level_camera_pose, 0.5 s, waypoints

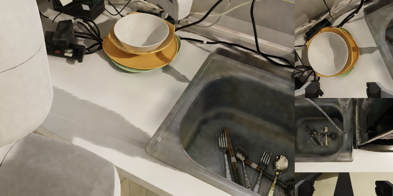R 451 379 259, 1 100 5, 86 1 -51, 78. L 23 491 768, -11 97 21, 61 23 -76, 59. Camera 733, 1 74 67, 100 -1 0
R613595315501600505586501449078 L506623442489597521561523424059

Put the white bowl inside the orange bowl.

L506622442489597521561523425060
